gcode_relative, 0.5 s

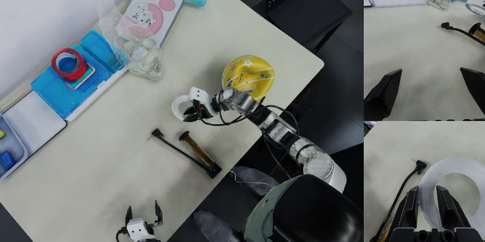R 388 -80 86, 47 66 -59, 59 -73 -35, 24. L 286 224 52, 73 -55 -40, -55 -82 14, 81. Camera 189 139 977, 21 -21 -95, -72 -70 -1

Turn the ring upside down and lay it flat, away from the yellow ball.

T1 G91 G1 X-5.0 Y10.5 Z34.3 A20.8 B0.8 C0.3 S0.0
